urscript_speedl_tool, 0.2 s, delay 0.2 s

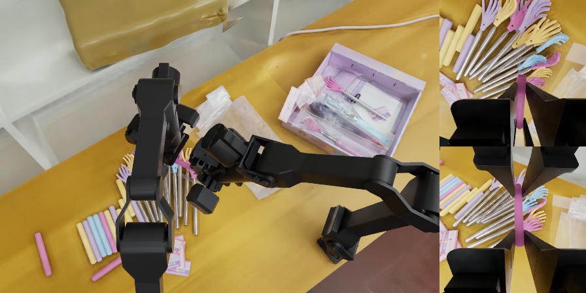R -43 822 356, -58 76 28, 44 0 90, 9. L -109 817 388, 0 100 -4, 42 4 90, 9. Camera 917, 0 89 45, 100 0 0

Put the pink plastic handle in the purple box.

speedl(in_tool([-0.004, 0.001, 0.003, -0.01, -0.02, -0.01]), a=5) # right
rq_move(255) # right
speedl(in_tool([0.002, -0.005, 0.002, 0.00, 0.00, 0.00]), a=5) # left
rq_move(153) # left
